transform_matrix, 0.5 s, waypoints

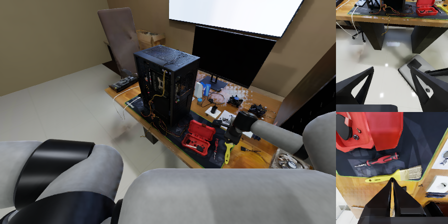R 395 -264 63, 0 -2 -100, 80 -60 1, 4. L 200 397 87, 63 -48 -61, -61 -80 0, 89. Base. Camera 62 61 634, 70 0 -72, 0 -100 0
right matrix: 0.597 0.802 0.005 0.395 0.802 -0.597 -0.016 -0.264 -0.010 0.013 -1.000 0.063; gripper: 0.004
left matrix: 0.485 -0.606 0.630 0.200 -0.371 -0.795 -0.480 0.397 0.792 -0.001 -0.611 0.087; gripper: 0.089
base: 0.000 0.000 0.000

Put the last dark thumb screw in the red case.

right matrix: 0.222 0.973 0.056 0.384 0.974 -0.219 -0.052 -0.150 -0.038 0.066 -0.997 0.065; gripper: 0.000
left matrix: 0.485 -0.606 0.630 0.200 -0.371 -0.795 -0.479 0.397 0.792 -0.001 -0.611 0.087; gripper: 0.090
